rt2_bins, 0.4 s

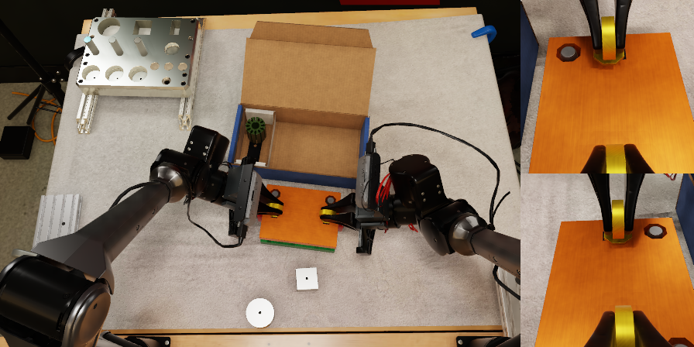R 244 -39 72, 12 86 -50, 99 -14 0, 9. L 258 57 72, -12 -78 -62, -99 15 1, 9. Camera 11 33 853, 37 6 -93, 0 -100 -7

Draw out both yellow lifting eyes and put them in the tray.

0 126 129 158 128 130 129 255 126 127 158 126 129 127 255
